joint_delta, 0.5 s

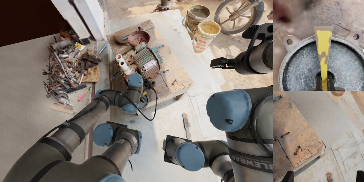R joints -73 -55 -112 -78 84 15, 377 -278 404, 45 0 -89, 1 -100 0, 88. L joints -89 -77 -148 -46 91 33, 282 96 38, 0 0 -100, -54 -84 0, 10. Camera 52 -15 833, 34 17 -93, 22 -97 -10

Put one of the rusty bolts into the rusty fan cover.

L448536587375499440526
